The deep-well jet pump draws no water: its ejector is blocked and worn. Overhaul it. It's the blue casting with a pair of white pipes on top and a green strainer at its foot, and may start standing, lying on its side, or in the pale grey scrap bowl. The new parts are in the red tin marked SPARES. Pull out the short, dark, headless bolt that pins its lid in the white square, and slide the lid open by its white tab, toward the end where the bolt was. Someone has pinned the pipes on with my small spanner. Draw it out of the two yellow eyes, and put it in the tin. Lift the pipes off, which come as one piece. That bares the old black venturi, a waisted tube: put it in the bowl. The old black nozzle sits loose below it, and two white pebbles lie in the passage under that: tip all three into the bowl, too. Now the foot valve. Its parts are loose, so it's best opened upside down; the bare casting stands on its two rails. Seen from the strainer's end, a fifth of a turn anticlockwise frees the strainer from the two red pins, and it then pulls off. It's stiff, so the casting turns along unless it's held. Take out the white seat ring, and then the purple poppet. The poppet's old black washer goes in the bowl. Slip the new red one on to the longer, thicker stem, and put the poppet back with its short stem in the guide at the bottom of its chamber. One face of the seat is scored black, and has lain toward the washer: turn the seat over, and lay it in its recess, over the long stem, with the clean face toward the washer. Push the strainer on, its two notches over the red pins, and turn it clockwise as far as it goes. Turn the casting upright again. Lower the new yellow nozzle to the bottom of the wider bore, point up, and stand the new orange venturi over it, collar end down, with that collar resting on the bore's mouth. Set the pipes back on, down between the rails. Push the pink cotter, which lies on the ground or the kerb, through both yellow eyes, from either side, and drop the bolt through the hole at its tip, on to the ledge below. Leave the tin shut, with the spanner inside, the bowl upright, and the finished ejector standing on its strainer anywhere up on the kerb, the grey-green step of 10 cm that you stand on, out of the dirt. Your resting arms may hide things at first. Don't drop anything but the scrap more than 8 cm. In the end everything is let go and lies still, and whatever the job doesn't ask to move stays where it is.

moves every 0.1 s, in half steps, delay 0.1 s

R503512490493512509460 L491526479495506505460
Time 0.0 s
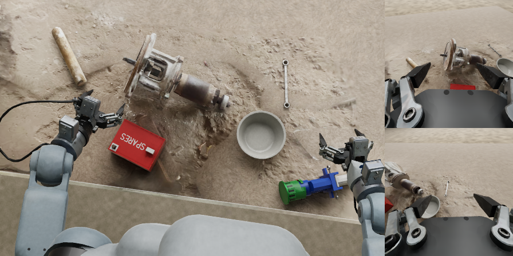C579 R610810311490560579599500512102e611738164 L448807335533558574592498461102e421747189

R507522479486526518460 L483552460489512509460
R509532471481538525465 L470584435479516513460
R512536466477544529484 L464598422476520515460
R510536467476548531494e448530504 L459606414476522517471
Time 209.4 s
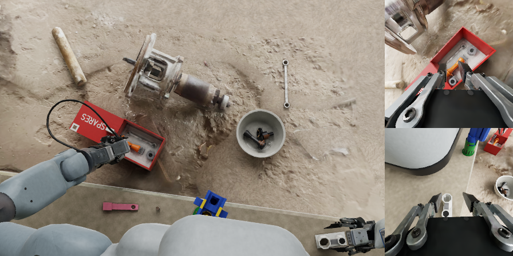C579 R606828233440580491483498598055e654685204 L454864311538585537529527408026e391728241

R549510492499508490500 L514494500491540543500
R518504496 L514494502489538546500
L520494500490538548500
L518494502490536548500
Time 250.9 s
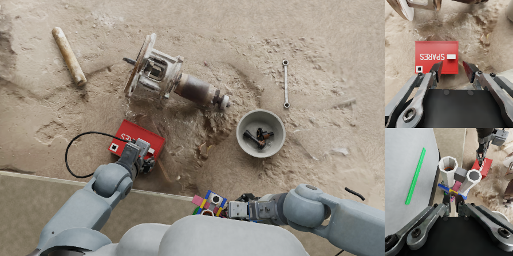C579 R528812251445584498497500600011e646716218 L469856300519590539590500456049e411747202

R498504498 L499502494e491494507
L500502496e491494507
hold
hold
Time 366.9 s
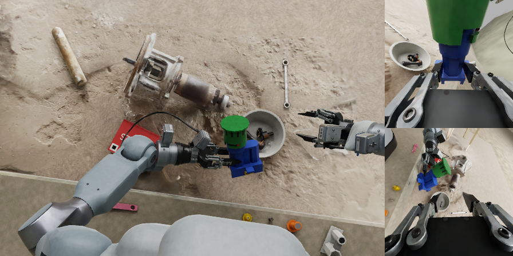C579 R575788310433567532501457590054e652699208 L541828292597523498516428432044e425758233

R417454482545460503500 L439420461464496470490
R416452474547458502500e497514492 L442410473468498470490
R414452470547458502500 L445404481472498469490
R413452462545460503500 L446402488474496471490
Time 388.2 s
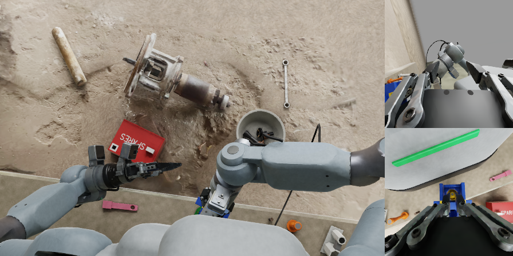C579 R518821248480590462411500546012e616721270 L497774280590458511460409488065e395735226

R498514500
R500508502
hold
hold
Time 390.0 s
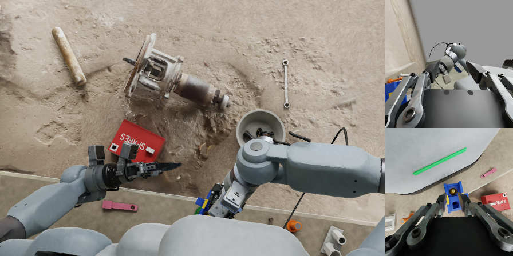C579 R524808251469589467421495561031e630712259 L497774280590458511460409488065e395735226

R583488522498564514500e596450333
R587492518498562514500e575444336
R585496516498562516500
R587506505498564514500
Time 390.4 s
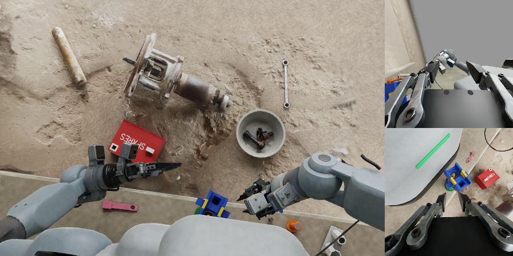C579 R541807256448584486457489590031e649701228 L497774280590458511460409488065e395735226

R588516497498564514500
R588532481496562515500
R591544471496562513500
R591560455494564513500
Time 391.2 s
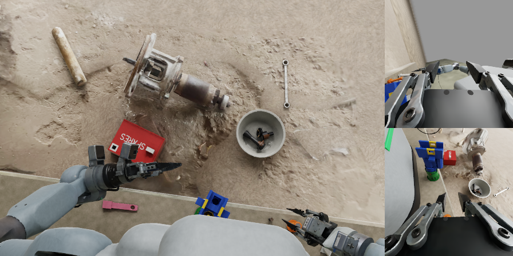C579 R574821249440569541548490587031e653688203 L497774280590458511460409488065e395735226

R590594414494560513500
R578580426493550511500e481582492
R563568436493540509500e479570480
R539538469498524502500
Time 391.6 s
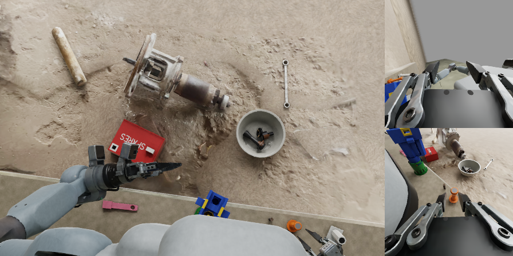C579 R590837236454565561579499561031e651702205 L497774280590458511460409488065e395735226

R514516484498506498500
hold
hold
hold
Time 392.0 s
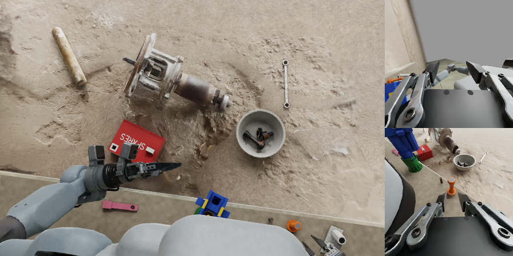C579 R593840233458566562583500556031e650706203 L497774280590458511460409488065e395735226

hold
hold
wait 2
R488514518
R476528533
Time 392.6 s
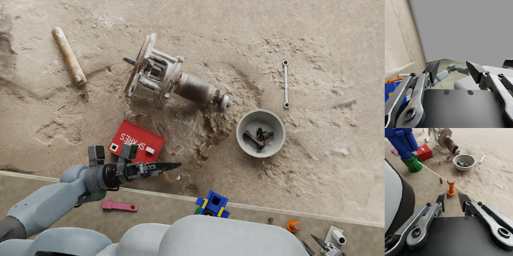C579 R593841233458566562583500556031e649707203 L497774280590458511460409488065e395735226

R467538546
R471542546
R480534535e485534496
R489524524e488524487
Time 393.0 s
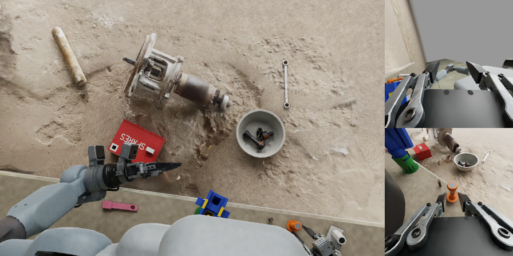C579 R587848242458566562583500556031e647713205 L497774280590458511460409488065e395735226

R499514508
R499508504
R500504500500500500468
R500502498500500500468
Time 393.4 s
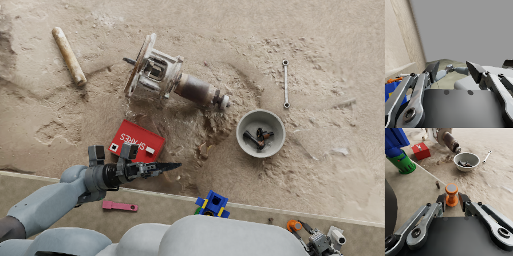C579 R586850244458565563583500556031e646715204 L497774280590458511460409488065e395735226

R502502498500500500479
R502502498500500500485
R500502498500500500485
R500502498500500500485
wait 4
R500468498
R498436498500498500490
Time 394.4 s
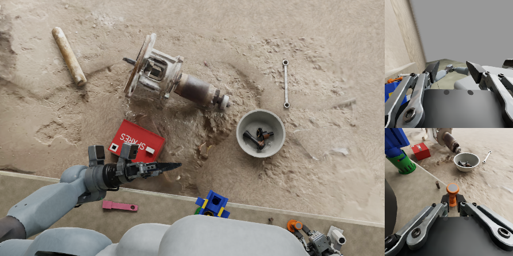C579 R586849244458565563583500556016e647714204 L497774280590458511460409488065e395735226

R467414514502472502490
R435414526500446502490
R429416543502436502490
R427416549504436501490
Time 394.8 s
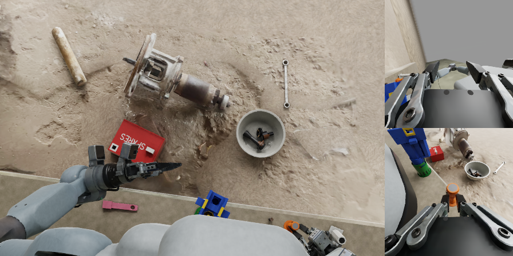C579 R578835244443566548565501576016e651701204 L497774280590458511460409488065e395735226

R429420549504436501490
R429420549504436501490
R429420549504434501490
R427418547504434503490e497524523
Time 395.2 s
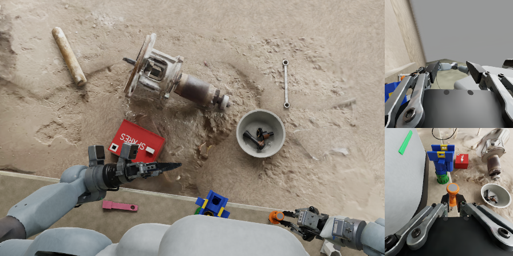C579 R564821250427566516523502597016e653695207 L497774280590458511460409488065e395735226

R425420549506434503490e493544539
R427422547506434501490
R439432542504444501490
R448442539504454501490
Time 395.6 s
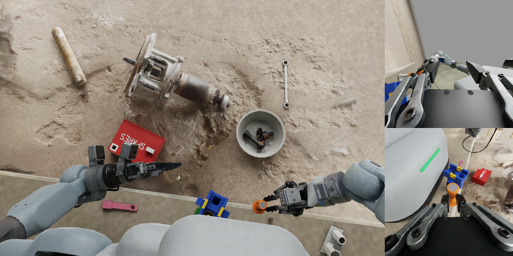C579 R550806256427565481476501597016e651702215 L497774280590458511460409488065e395735226

R474470521502476502490
R492488515504494501490
R504502501
hold
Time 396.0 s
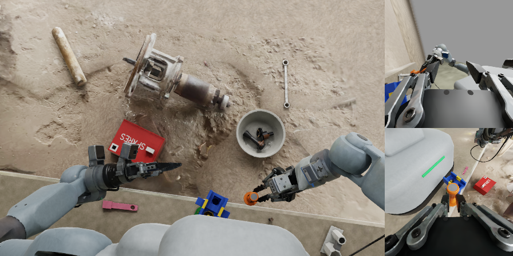C579 R545801260430565471461499592016e649707223 L497774280590458511460409488065e395735226

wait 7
R474500487
R447502476502500498490
R423500463
R419498462500498498490
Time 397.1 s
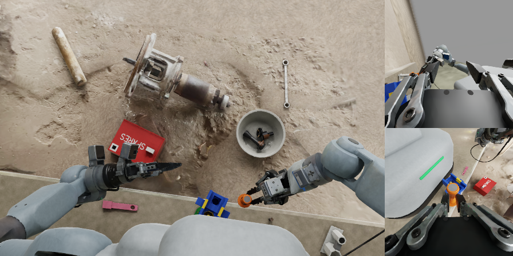C579 R541802259431566472462499592016e648708224 L497774280590458511460409488065e395735226

R418498460
R417496460502498500490
R423504463
R427508465500498498490e473550511
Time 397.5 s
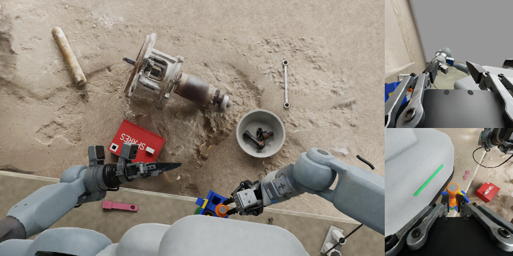C579 R525802252432568473462499592016e645714228 L497774280590458511460409488065e395735226

R459526477e478542503
R481532490
R500528502
R502512500
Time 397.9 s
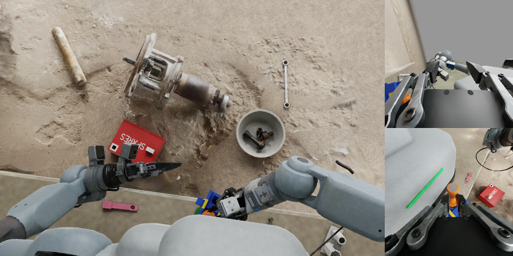C579 R516807247433569472461499592016e641722229 L497774280590458511460409488065e395735226

hold
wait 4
R500508502
R500512502
R500514500
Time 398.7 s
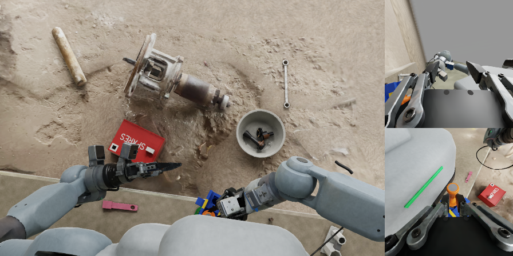C579 R516808247433569472461499592016e640723229 L497774280590458511460409488065e395735226

R500512500
R500512500
R500514500
R500514500
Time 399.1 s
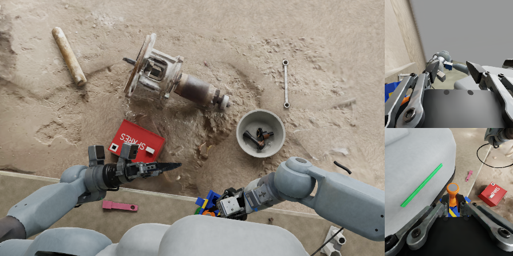C579 R516811248433569472461499592016e640724230 L497774280590458511460409488065e395735226

R498514500
R498512500
R500512500500502500490
R500512500
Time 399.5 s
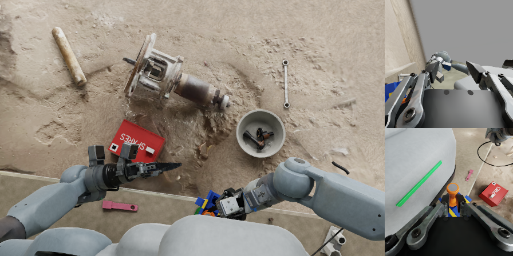C579 R515813248432568472461499592016e639725230 L497774280590458511460409488065e395735226

R500500500500500500490
R500500500
hold
hold
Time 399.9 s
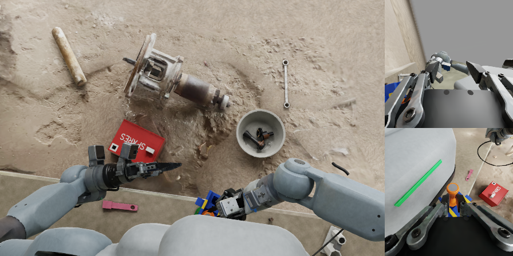C579 R516814247432568473461498592016e639725230 L497774280590458511460409488065e395735226

hold
hold
R500500500500502500517 L483520494512502513477
R500500500500502500517 L464542486523504525477
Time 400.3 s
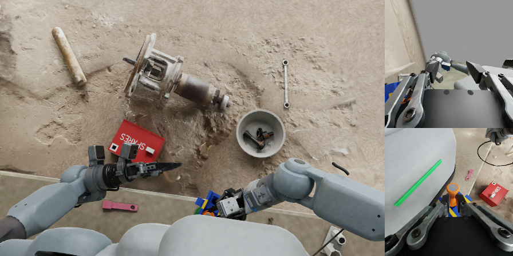C579 R516814248432568473461498592016e639725230 L497775279591460510461409487062e394734226

R500500500500500498515 L440562487537506538483
R500498500500500500505 L430572484544510545500
L424576485544510547500
L426576485544510545500
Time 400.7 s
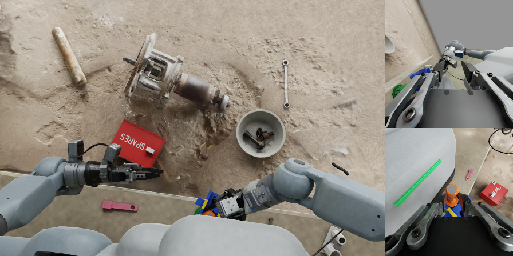C579 R516814248432568473462499592031e639724229 L485788275599485497485408463042e389726228

R517480508 L427578481546510543500
R534462514 L425578479546512543500
R561452521502496498525 L422578475545514541500
R575448519504494498525 L422578475547518539500
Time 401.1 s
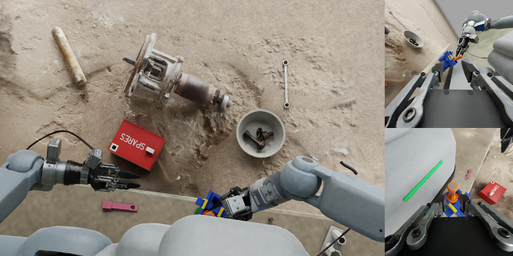C579 R521810249433568472461499592034e642720228 L470805271597520489508425435042e383715230

R601482502509484493518 L420582474549520536500
R618516477513474488505 L418584476549522534500
R627534464512470484500 L414586472546526533500
R629534464512472484500 L414588470546528531500
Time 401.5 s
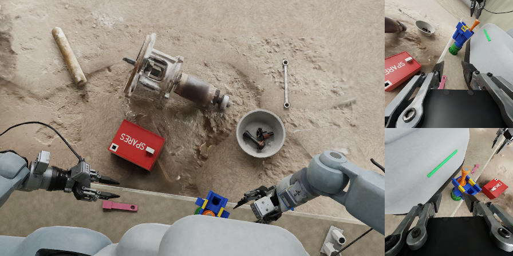C579 R538807248439573469451496587055e647710223 L455820267588546487513452413042e380708230

R629532466512472486500e516462454 L412592471546530529500
R631534464510470487500e513464454 L412592469546530527500
R627534464510472487500 L424578475539524523500
R629534464512472484500 L438564473530520518500
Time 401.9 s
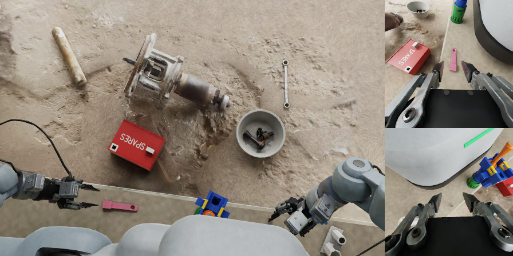C579 R568815239456582464430494571055e651701214 L434841262571570491496491401042e379707229

R628534462512472484500 L470534484515510508500e504512479
R626532460510472487500 L493510495e502508484
R628532460510472487500 L502498504
R628532460510472487500
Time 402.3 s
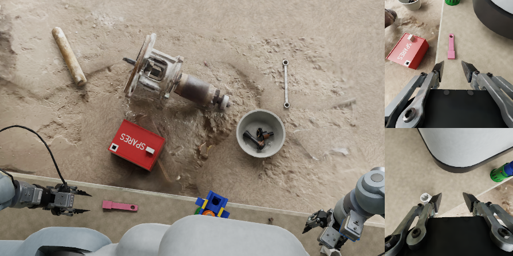C579 R594822232473589464416496554055e653693207 L429847259566575494490500400042e380708226

R608528465508478487500
R589522469507482489500
R546512482503490496500
R515504490
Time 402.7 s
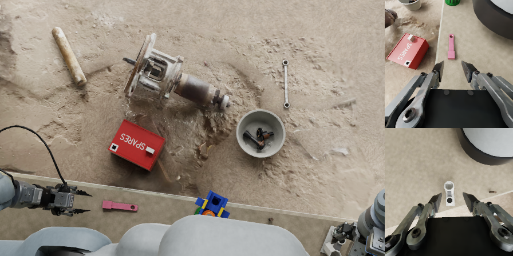C579 R614827227485593467408500540055e653687203 L429847259566575494490500400042e380708226

hold
hold
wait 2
R497524492 L520520500
R492550483 L540538499
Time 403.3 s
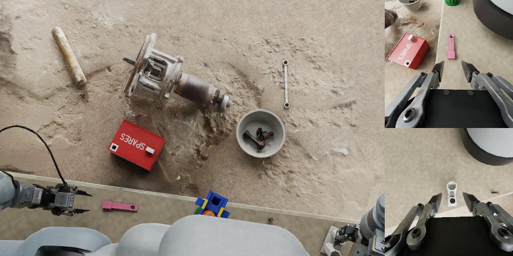C579 R615827226486593467408500539055e653687203 L429847259566575494490500400042e380708226

R491566473 L556548499
R492570471496500500500 L552554498
R495554476 L540544497
R498536484 L528530499
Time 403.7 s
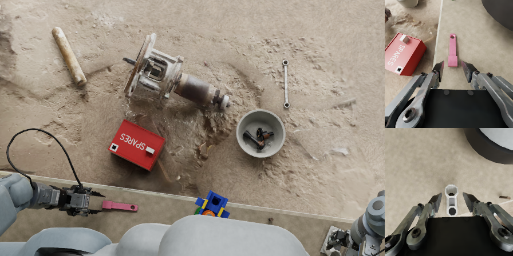C579 R612840222485593466408499539055e653695206 L439856258566575494490500400042e384718224

R501520492 L510518501
R500510496 L506510499
R500504500500500500460 L502504498500502502460
R500502500500500500460 L502502498500502502460
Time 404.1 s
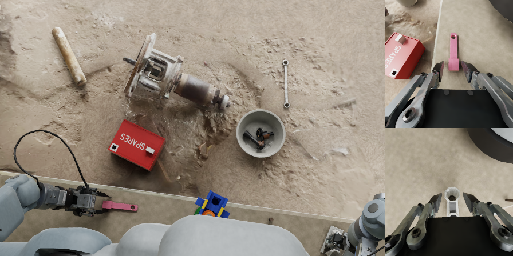C579 R612844220485593466408500539050e652698207 L441860258566575494490500400037e386722223

R500502500500500500460 L504500500500500500469
R500502500500500500467 L502500498498500500476
R502500500500500500467 L502500498498500500476
R502500500500500500467 L502500498500500498476
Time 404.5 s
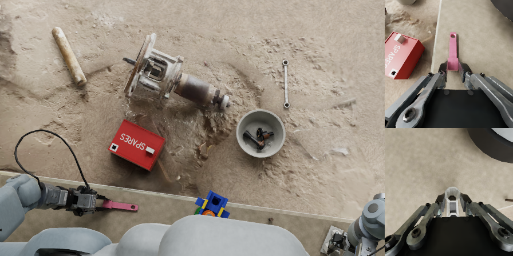C579 R612844220485593466408500539034e652698208 L441860258565576493490500401024e386722223

R500502500
hold
L504500500
L504500500
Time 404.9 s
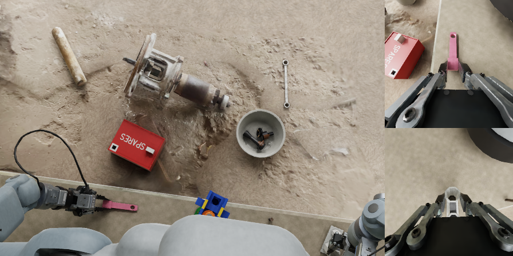C579 R612844220485593466408500539034e652698207 L441860258566575493490500401024e386722223

hold
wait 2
R500472500
R500442500
R463424527498500502490
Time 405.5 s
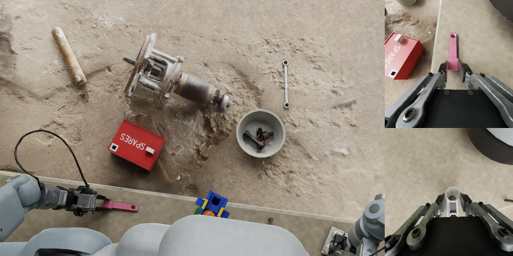C579 R613841219486593465408500539034e652696207 L442860258566575493490500401024e386722223

R426424551497500504490
R398430571499500506490
R398436571497500504490
R396438571497502506490
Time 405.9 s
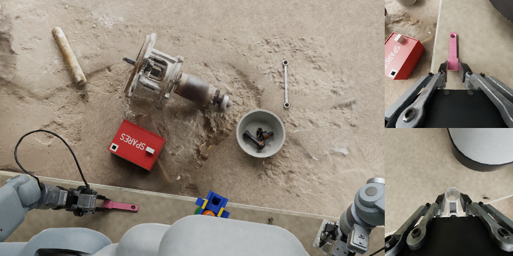C579 R599827227484591462409501541034e653695208 L442860258566575493490500401024e386722223

R400438573497502506490
R404438572497500504490
R402438572497500504490
R402438572497500504490
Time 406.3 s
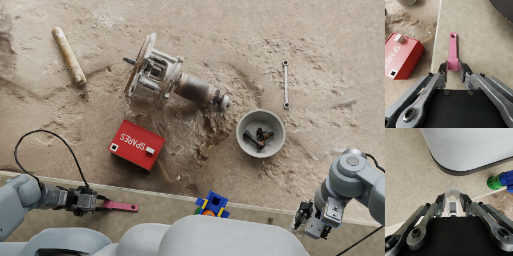C579 R579815240480588458409500542034e650703218 L442860258566575493490500401024e386722223

R404438570497500504490
R402438570497502504490
R406438570496502502490
R406438572496502502490e459508606
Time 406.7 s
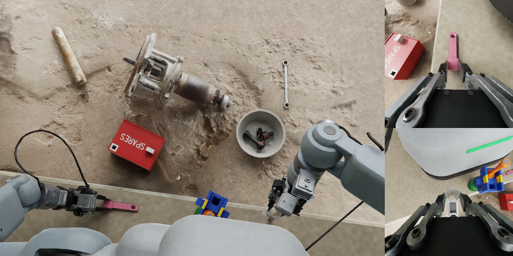C579 R560802252478586454410500543034e644712234 L442860258566575493490500401024e386722223

R406438572497502504490e453494611
R412440571496502502490
R412440569494502501490
R423450560
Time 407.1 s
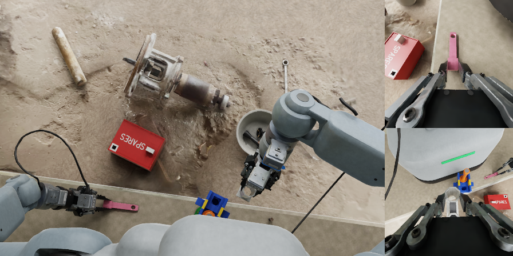C579 R540790264475583450411500545034e634713254 L442860258566575493490500401024e386722223

R438460552498502502490
R469478526e479476539
R494492513e494480517
R504500503
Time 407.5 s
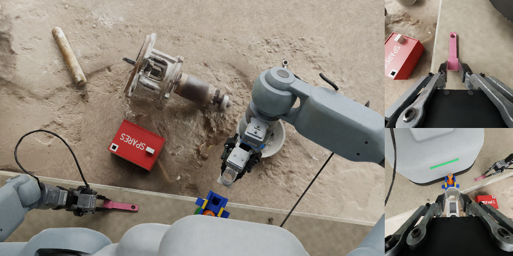C579 R530783272473582449411499546034e627711266 L442860258566575493490500401024e386722223

hold
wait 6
R489500479
R479500458
R472500437e499480510
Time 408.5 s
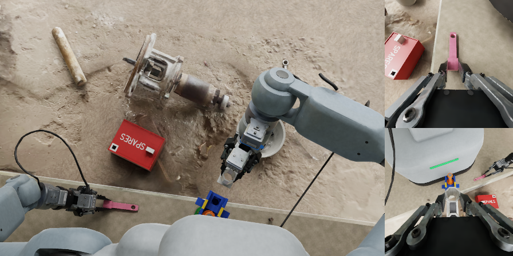C579 R528783271473582450412499547034e627710266 L442860258566575493490500401024e386722223

R472498433500496498490e498472516
R476498432
R469498431
R469498429e490484517
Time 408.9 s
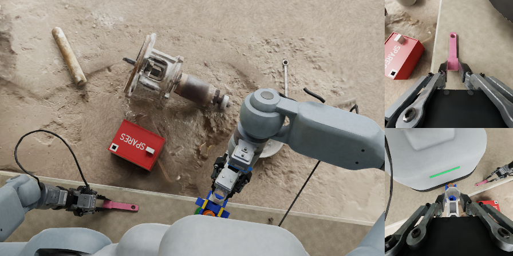C579 R523783260474582449411500546034e626707268 L442860258566575493490500401024e386722223

R469498429e487480524
R482510450
R488520465
R496516482
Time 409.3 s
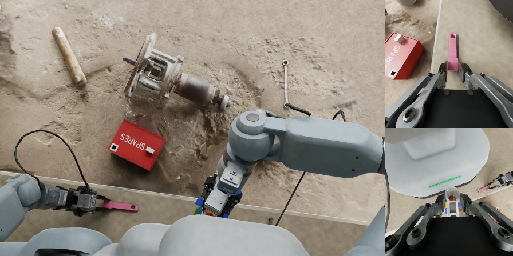C579 R517784248474582449411500546034e624706271 L442860258566575493490500401024e386722223

R499506488e497492506
R500500496e497490506
hold
hold
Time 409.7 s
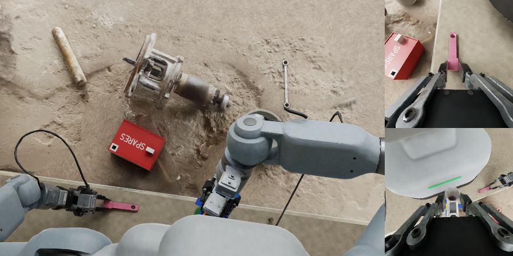C579 R517786247474582449411500546034e623706272 L442860258566575493490500401024e386722223

hold
hold
R500506498
R500512498
R500514500
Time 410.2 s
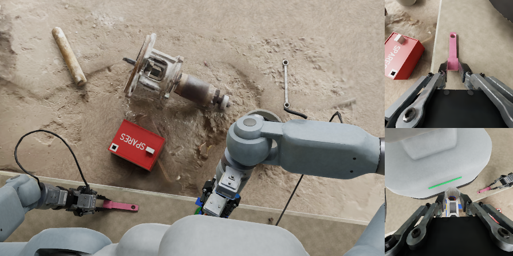C579 R517786246474582449411500545034e623705272 L442860258566575493490500401024e386722223

R500514500e495488511
R500516502e493486511
R502514502
R500514502
